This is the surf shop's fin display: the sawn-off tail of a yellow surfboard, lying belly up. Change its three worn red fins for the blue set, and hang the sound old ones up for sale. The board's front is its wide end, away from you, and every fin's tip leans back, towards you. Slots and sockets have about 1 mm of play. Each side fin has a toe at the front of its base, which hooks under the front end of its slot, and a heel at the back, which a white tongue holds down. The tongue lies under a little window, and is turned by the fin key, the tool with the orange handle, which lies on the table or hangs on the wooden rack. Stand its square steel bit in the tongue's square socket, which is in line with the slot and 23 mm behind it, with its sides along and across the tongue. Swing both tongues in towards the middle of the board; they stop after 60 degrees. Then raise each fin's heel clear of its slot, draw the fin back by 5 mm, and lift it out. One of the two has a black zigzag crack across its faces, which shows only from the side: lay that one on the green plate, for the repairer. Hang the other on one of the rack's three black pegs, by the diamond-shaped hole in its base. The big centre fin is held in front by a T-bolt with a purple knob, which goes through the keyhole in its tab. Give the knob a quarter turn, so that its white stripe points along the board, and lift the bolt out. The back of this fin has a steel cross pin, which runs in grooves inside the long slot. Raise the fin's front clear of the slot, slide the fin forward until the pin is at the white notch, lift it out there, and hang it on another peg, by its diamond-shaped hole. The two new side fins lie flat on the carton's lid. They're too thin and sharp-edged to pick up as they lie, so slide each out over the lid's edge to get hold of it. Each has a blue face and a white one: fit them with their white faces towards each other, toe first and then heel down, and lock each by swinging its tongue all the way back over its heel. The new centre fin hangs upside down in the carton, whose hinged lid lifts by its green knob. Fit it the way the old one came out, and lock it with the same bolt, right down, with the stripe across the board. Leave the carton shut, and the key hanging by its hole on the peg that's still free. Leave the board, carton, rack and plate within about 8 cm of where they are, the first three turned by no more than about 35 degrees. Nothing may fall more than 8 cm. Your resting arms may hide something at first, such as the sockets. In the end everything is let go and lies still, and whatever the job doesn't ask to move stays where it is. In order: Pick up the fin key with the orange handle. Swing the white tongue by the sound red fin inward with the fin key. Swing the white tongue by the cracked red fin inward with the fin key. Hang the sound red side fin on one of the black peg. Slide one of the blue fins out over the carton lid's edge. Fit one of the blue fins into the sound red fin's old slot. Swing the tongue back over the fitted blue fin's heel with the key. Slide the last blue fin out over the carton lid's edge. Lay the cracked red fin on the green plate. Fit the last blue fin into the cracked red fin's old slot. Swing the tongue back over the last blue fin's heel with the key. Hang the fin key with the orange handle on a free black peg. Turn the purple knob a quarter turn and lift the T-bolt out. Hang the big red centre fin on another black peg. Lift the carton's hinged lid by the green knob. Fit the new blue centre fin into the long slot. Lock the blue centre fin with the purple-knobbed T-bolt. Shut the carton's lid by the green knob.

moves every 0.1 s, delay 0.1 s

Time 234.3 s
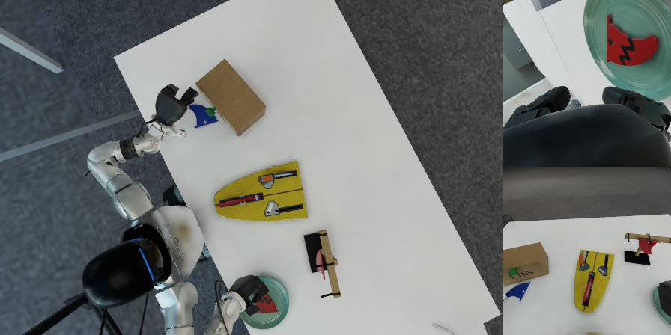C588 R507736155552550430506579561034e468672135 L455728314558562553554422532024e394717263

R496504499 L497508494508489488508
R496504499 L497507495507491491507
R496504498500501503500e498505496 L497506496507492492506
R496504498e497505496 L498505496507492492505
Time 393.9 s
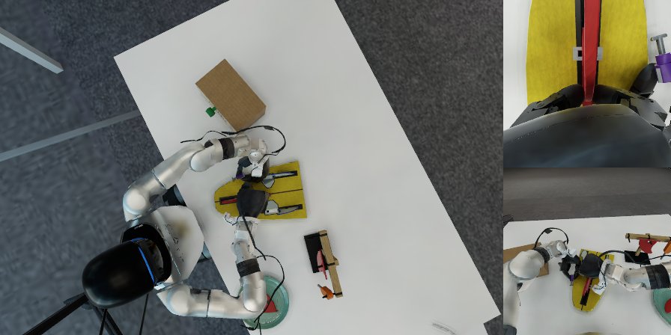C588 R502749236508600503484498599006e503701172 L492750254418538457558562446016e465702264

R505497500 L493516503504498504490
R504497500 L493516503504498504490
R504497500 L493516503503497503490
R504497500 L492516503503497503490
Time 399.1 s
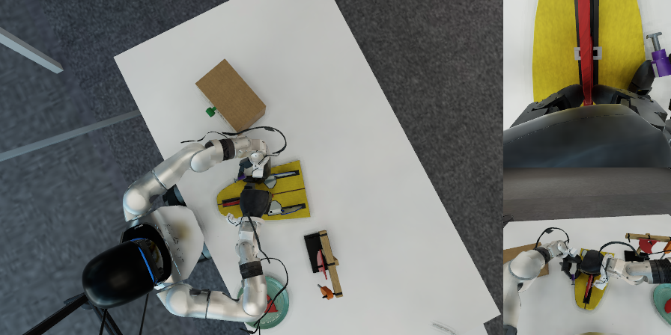C588 R504746234505600499484502599006e503698171 L493751253420541456560560447016e465702264

R507490505504502497498 L488514506504499507490
R506490505504501497498 L488514506504499507490
R506490505504501497498 L488514506504499507490
R506490505504501497498 L487514505504499507490
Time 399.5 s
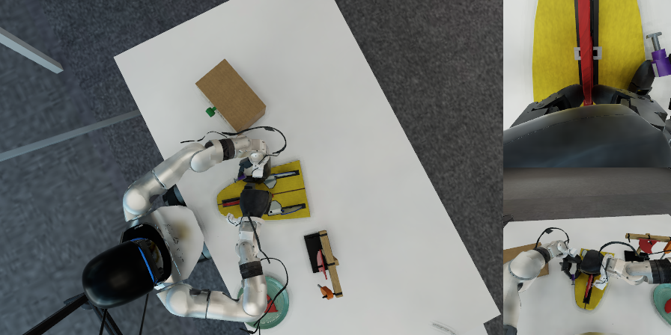C588 R504746234505600499484502599006e503697171 L493751253420541456560560447016e465702264

R507490505504501497498 L487514505504499507490
R506490505504501497498 L487515505504499507490
R506491505503501497498 L487514506504499507490
R506491505503501497498 L487514506504499507490
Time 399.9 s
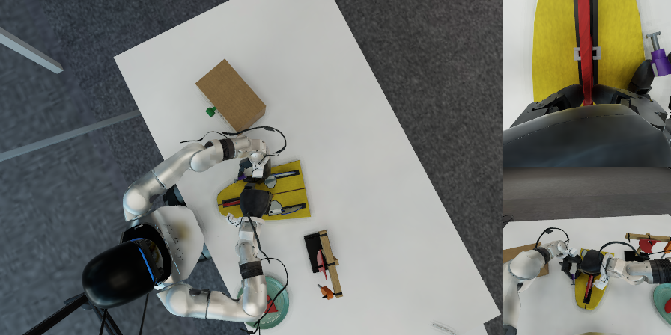C588 R504746234505600499484502599006e503697171 L493751253420541455560560447016e465702264

R505494504503500499498 L487514506504499507490
R504497502503499501498 L487514506504499507490
R503500501503498503498 L487514506504499507490
R502502500502498504498 L487514506504499507490
R502504500501498505498 L487514506504499507490
R502505499500499506498 L487514506504500507490
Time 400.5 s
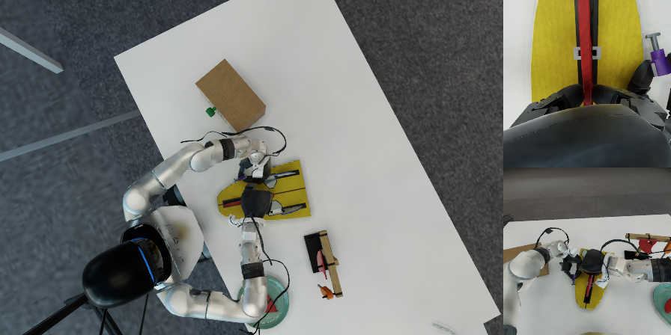C588 R505746235502600501481500598006e503697170 L493751253421541455560560447016e465702264

R503506499499500508498 L487514506504500507490
R503507500499500509498 L487514506504499507490
R502508500498500510498 L487514506504499507490
R499509500497499511498 L487514506504499507490
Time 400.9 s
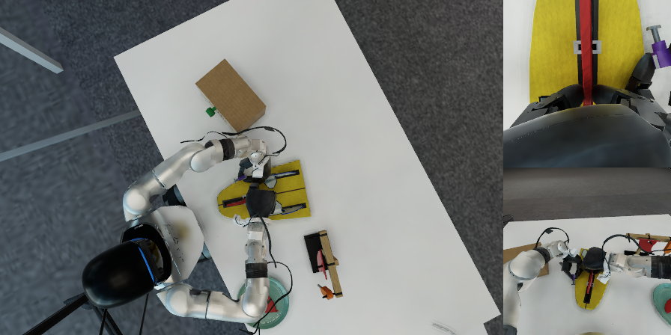C588 R507747235496600501481498598006e503697171 L493751253420541455560560447016e465702264

R499507500498500508498 L487514506504499507490
R499506499499500506498 L487514506504499507490
R500505500499500504498 L487514506504499507490
R500504500499499503498 L487514506504499507490
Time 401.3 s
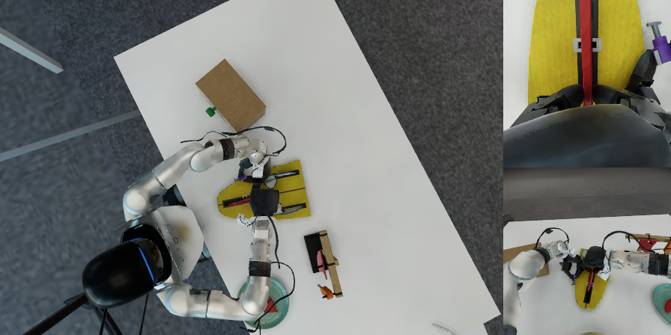C588 R508747235491600500481498598006e503698172 L493751253421541455561559447016e465702264

R500504500 L487514506504499507490
R497504499 L487514506504499507490
R497504499 L487514506504499507490
R496504499 L487514506504499507490
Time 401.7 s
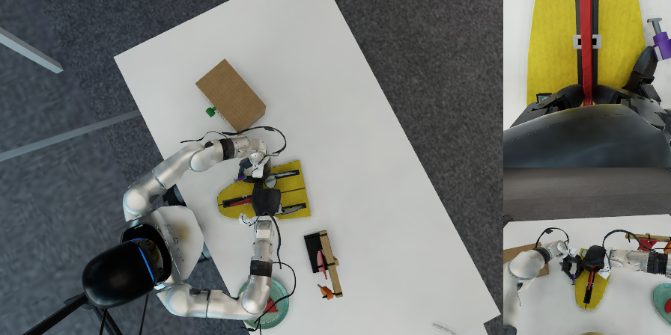C588 R509748235490599500480498598006e503698172 L493751253421541455561559447016e465702264

R496504499 L487514506504500507490
R496504499 L487514506504500507490
R496504499 L487514506504499507490
R497504499 L487514506504499507490
R496504499 L487514506504499507490
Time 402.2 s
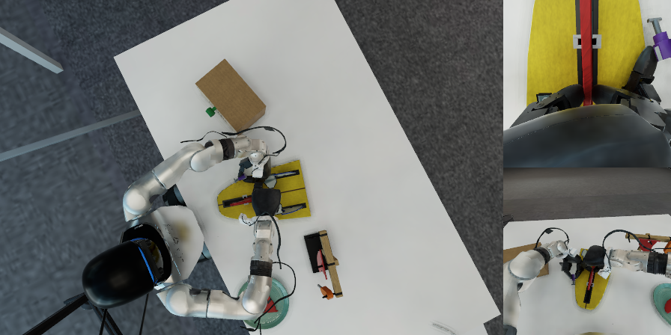C588 R509748235490599500480498598006e503698172 L493751253421541455561559447016e465702264

R497503499 L487514506504499507490
R497503499 L487514506504499507490
R497503499 L487514506504499507490
R497503499 L487514506505500507490
R497503499 L487514506505500508490
R498503499 L487514506504499508490
R498503499 L487514506504499507490
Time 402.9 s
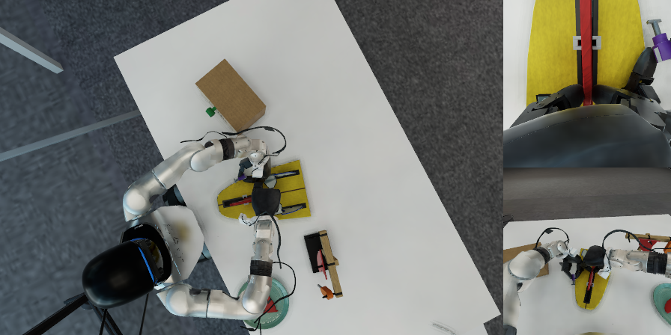C588 R509748235489599500480498598006e503698172 L493751253420541455560560447016e465702264

R498503499 L487514506504499507490
R498503499 L487514506504499507490
R498503499 L487514506504499507490
R498503499 L487514506504499507490
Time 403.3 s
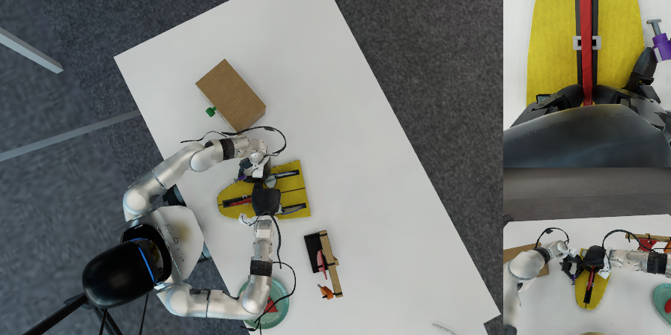C588 R509748235489599500480498598006e503698172 L493751253421541455561559447016e465702264

R497502499 L487514506504499507490
R496502499 L487514506504499507490
R495501498 L487514506504499507490
R494501498 L487514506504499507490
R495501498 L487514506504500507490
R498501498 L487514506504500507490
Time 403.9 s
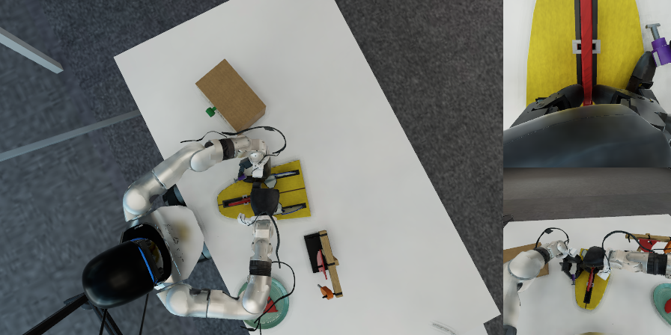C588 R508748235489599499480498598006e503698172 L493751253421541455561559447016e465702264

R499501499 L487514506504499507490
L487514506504499507490
L487514506504499507490
L487514506504499507490
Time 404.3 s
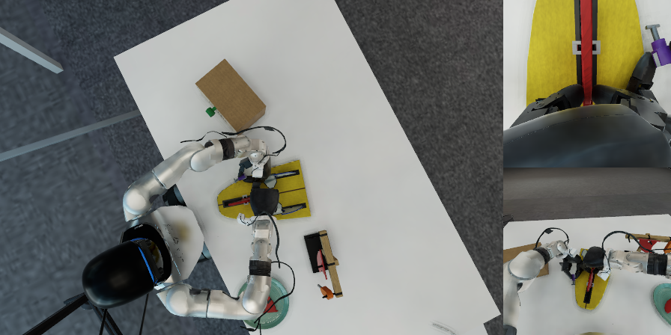C588 R508748235488599499481498598006e503698172 L493751253421541455561559447016e465702264

L487514506505499507490
L487514506505499507490
L487514506504500508490
L487514506504500508490
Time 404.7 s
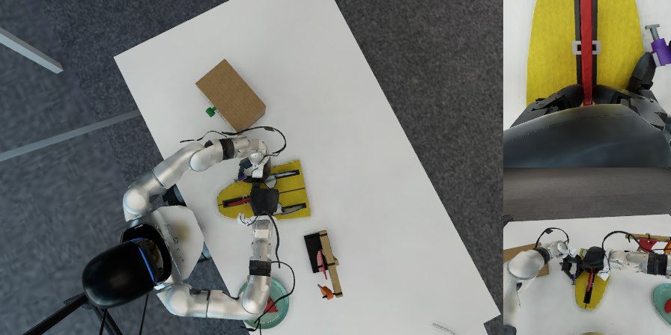C588 R508748235488599499481498598006e503698172 L493751253421541455561559447016e465702264

L487514507504499507490
L487514506504499507490
L487514506504499507490
L487514506504499507490
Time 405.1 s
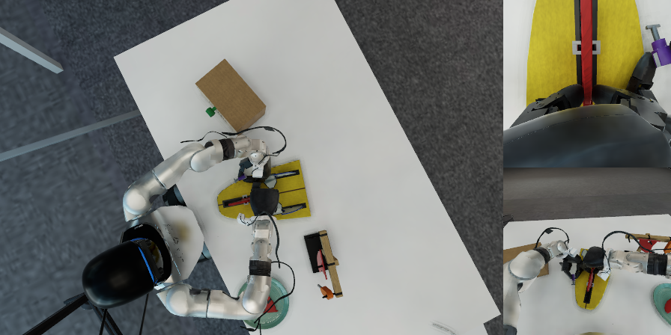C588 R508748235488599499481498598006e503698172 L493751253420541456560559447016e465702264

L487514506504499507490
R501500499 L487514506504499507490
R502499499 L487514506504499507490
R503498500 L487514506504499507490
R503497500 L487514506504499507490
R503495500 L487514506504499507490
R503493501 L487514506504499507490
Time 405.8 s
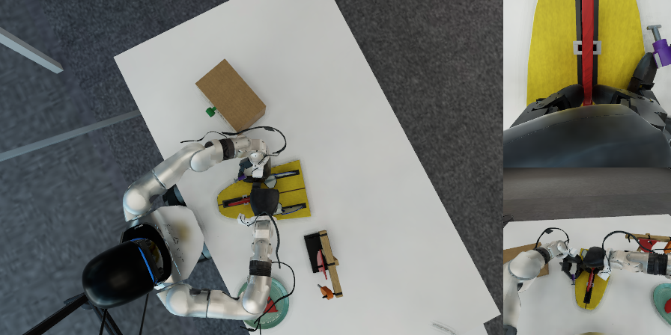C588 R508748235488599499480498598006e503698172 L493751253420541455560559447016e465702264

R503491501 L487514506504499507490
R503489501 L487514506504499507490
R504489502 L487514506504499507490
R504490502 L487514506504499507490
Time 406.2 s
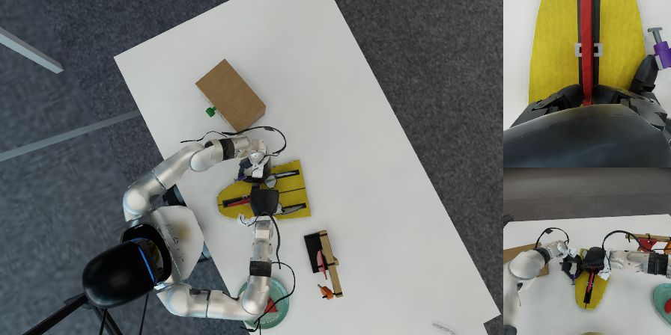C588 R507748235487599498480499598006e503698172 L493751253421541455561559447016e465702264

R505490503 L487514506504499507490
R505490503 L487514506504499508490
R505490503 L487514506504499508490
R505490503 L487514506504499507490
R505490503 L487514506504499507490
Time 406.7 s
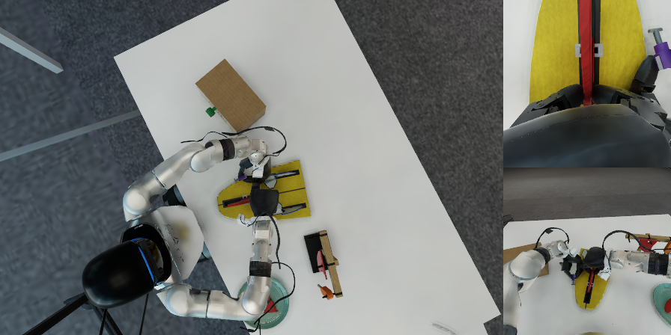C588 R507748235487599498480499598006e503698172 L493751253420541456560560447016e465702264

R505490503 L487514506504499507490
R505492503 L487514506504499507490
R505493503502502498498 L487514506504499507490
R505494503502502498498 L487514506504499507490
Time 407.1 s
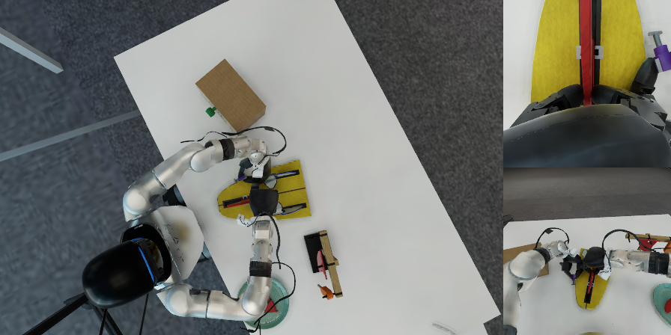C588 R507747234486599496479501598006e503697172 L493751253421541455561559447016e465702264

R505494503502502498498 L487514506504499507490
R505494503503501498498 L487514506504499507490
R505494503503501498498 L487514506505499508490
R505494503503501498498 L487514507505499508490
R505494503502501498498 L487514507504499508490
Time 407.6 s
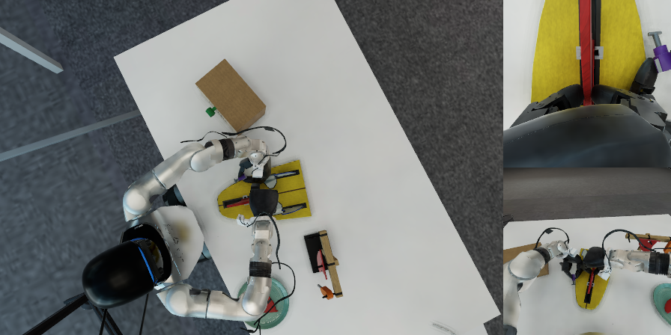C588 R507747234487599496479501598006e503697171 L493751253421541455561559447016e465702264

R505494503502501498498 L487514507504499507490
R505495503 L487514507504499507490
R502498503 L486514506504499507490
R502500503 L486514507504499507490
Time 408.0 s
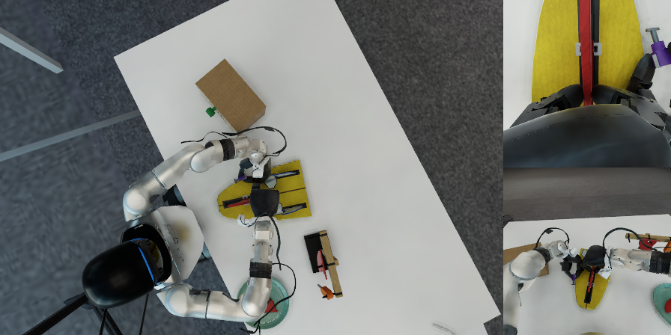C588 R508746234488599498480500598006e503697171 L493751253420541455560559447016e465702264

R502500502 L486514507505499507490
R501500502 L487514507505499507490
R501500502 L487514507505499508490
R501500502 L487514507505500508490
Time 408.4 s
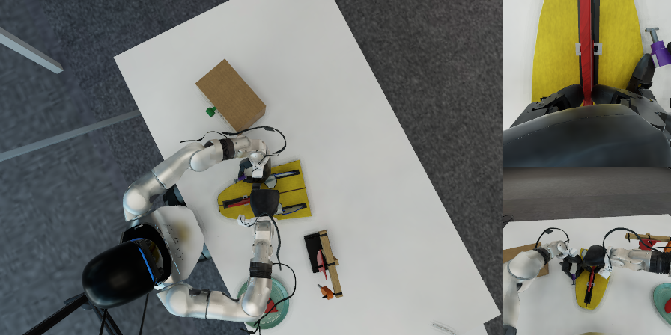C588 R508746234488599498479500598006e503697171 L493751253421541455561559447016e465702264

R501500502 L487514507504499507490
R502500502 L487514507504499507490
R501500502 L486514507504499507490
R501500502 L487514507504499507490
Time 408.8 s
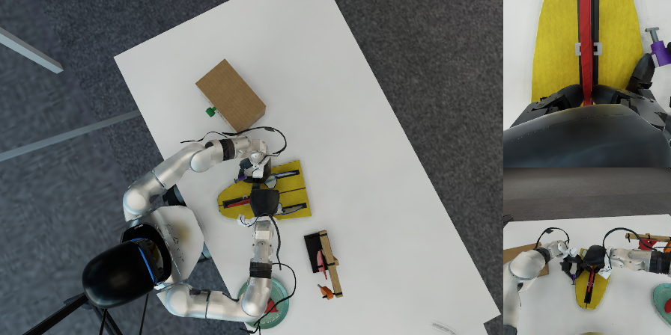C588 R508746234488599498480500598006e503697171 L493751253420541456560560447016e465702264

R501500502 L487514507504499507490
R501500502 L487514507504499507490
R501500502 L486514507504499507490
R501497502 L487514507504499507490
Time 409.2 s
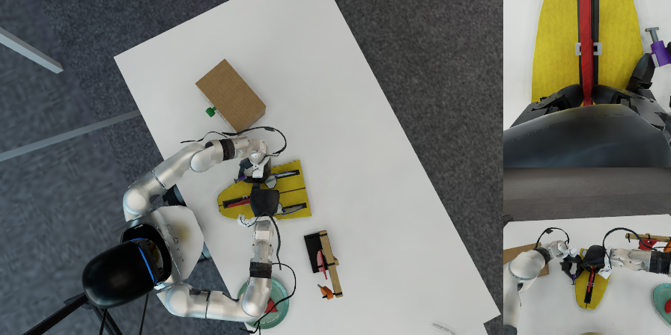C588 R508746235488599498480500598006e503697171 L493751253420541455560559447016e465702264

R501495502 L487514507504499507490
R500492502 L487514507505499508490
R500490502 L486514507505499507490
R499487501 L486514507504499507490
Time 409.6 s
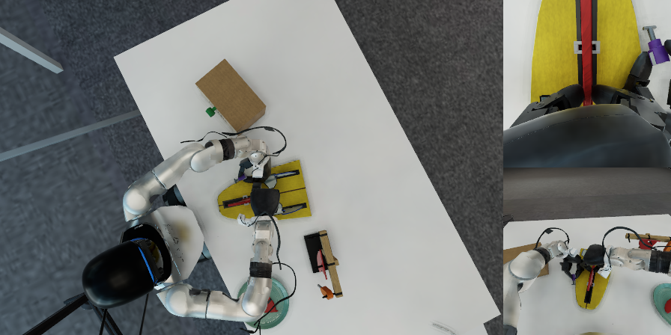C588 R508744235488599498480500598006e503696171 L493751253421541455561559447016e465702264

R499484500 L486514507504499507490
R497484499 L487514507505500508490
R494486499499498502498 L487514507505499508490
R494491499499498503498 L487514507504499507490
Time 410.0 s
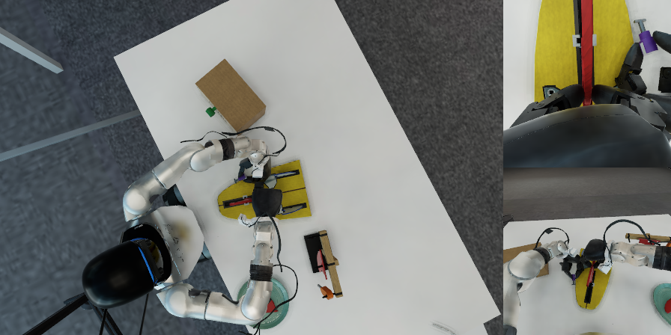C588 R509739236490600500482499598006e503693171 L493751253421541455561559447016e465702264

R494497498499498502498 L486514507504499507490
R495501498 L487514507504499507490
R496501498 L487514507504499507490
R496502499 L487514507504499507490
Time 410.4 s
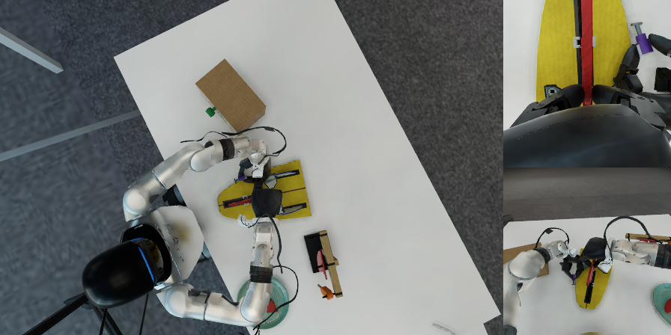C588 R509737236489599500482498598006e503692170 L493751253421541455561559447016e465702264

R496502499 L487514507504499507490
R496502499 L487514507504499507490
R496502499 L487514506504499507490
R496502499 L487514507505499508490
R496502499 L486514506504499508490
R496502499 L487514507504499507490
R495502499 L487514506504499507490
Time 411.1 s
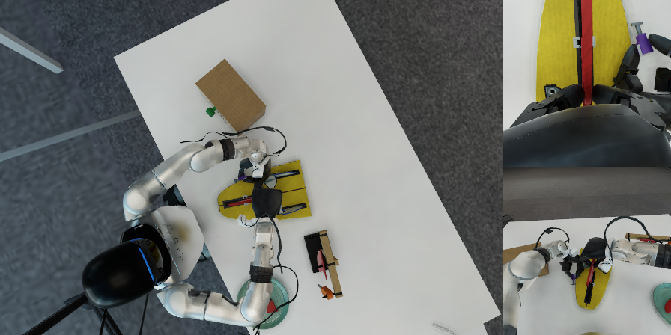C588 R509737236489599500482498598006e503692170 L493751253420541456560559447016e465702264

R495502499 L487514506504499507490
R496502499 L488507506504499507490
R496502499 L489501506504499507490
R496502499 L490495505504499507490
R495502499 L493490505503500506490
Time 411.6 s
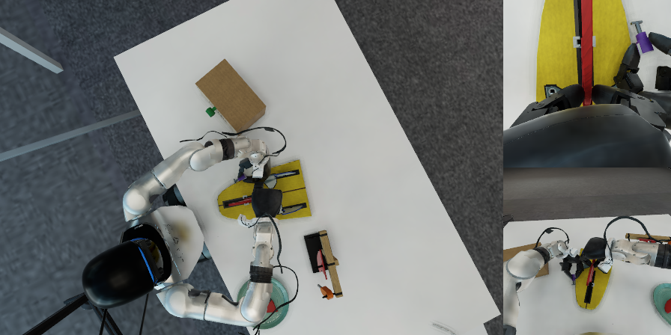C588 R509737236489599500482498598006e503692170 L493751253420540455560562449016e465701264

R495502499 L497486504503500504490
R496502499 L501483502
R497494499 L500488502
R496486499 L499495502
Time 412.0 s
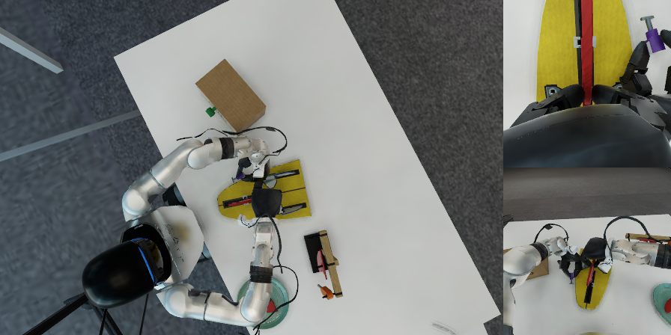C588 R509737236489599499481499598006e503692170 L492746253419538456557566451016e464697265

R500484492504502506498 L499499502
R503488485508505510498 L499499503
R506492480513508513498 L499500503
R504496479514508515498 L499500503
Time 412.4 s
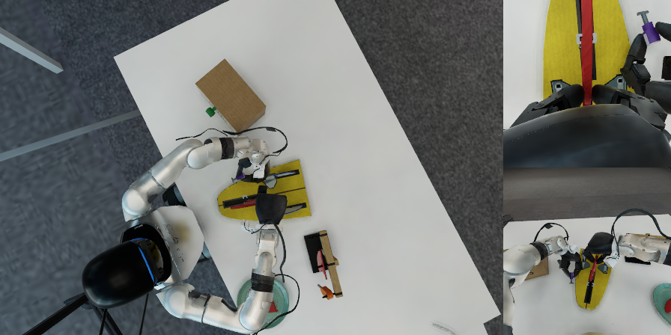C588 R512731232485599507487491599006e502690165 L492745253418537456557566450016e464696266

R504496478515508515498 L500500502
R505494478515508515498 L499500503
R506494478515509515498 L499500503
R507495478516509516498 L499500503
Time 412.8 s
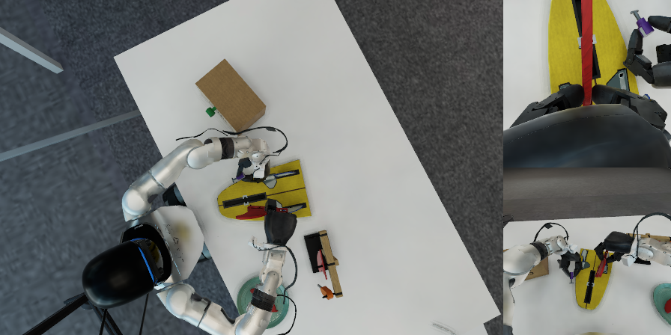C588 R515729224472592526502473596006e499692156 L492745253418537456557566451016e464696266

R507495477516509516498 L499500503
R508494477516509516498 L499500502
R507494479515509514498 L499500502
R506495482514508513498 L499500502
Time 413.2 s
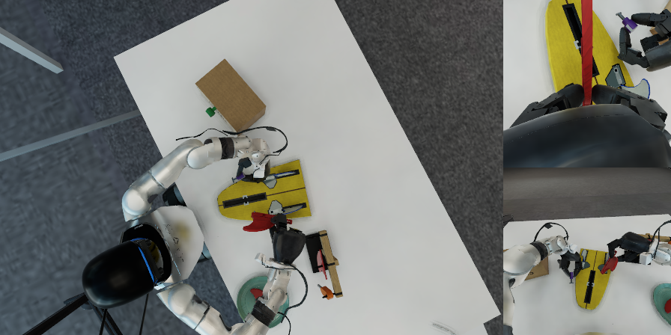C588 R519727217463581546519458589006e496694149 L492745253418537456557566451016e464696266

R504496485511506511498 L499500503
R502498490507504508498 L499500503
R502499491506503507498 L499500503
R501500491506503507498 L499500502
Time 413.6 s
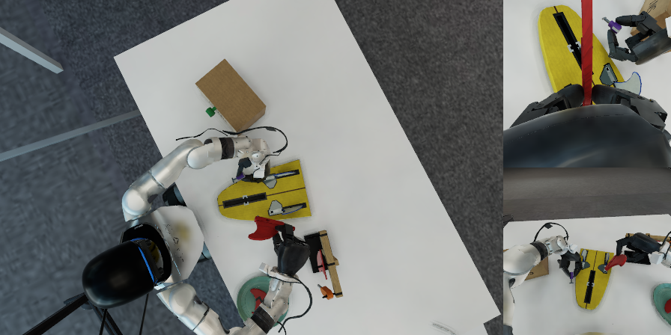C588 R521725213459571557529451582006e494695146 L492745253418537456557566451016e464696266

R502501490506504507498 L499500502
R502500490505504506498 L499500502
R502500491505504506498 L499500503
R502500490506503507498 L499500503
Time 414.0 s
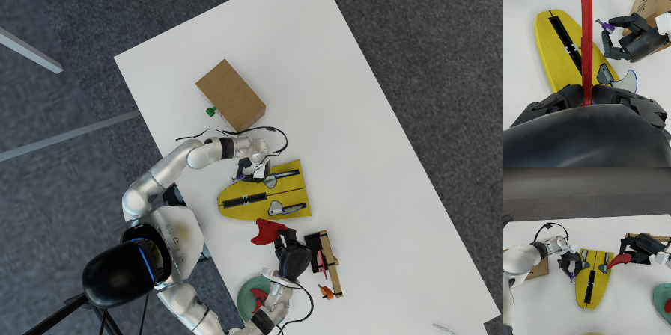C588 R522724210458566563535447578006e493696146 L492745253418537456557566451016e464696266

R500501493504502506498 L499500503
R499502495502501504498 L499500502
R498503497501500503498 L499501502
R497504497 L499501502
